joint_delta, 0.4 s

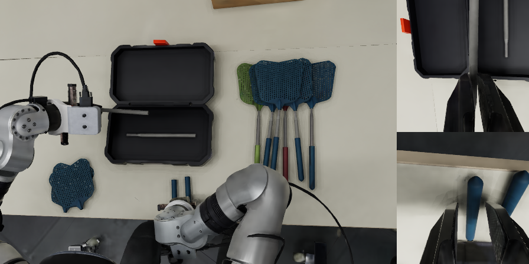R joints -89 -32 113 -39 -40 33 70, 177 -27 13, 26 2 -97, -8 100 -1, 26. L joints -72 68 -46 -3 -9 27 -68, 357 136 161, 34 -39 -86, -91 9 -40, 7. Camera 145 -201 864, 22 17 -96, 2 -98 -17

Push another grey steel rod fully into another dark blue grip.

R503502503500495504501474 L500500500500500500500493
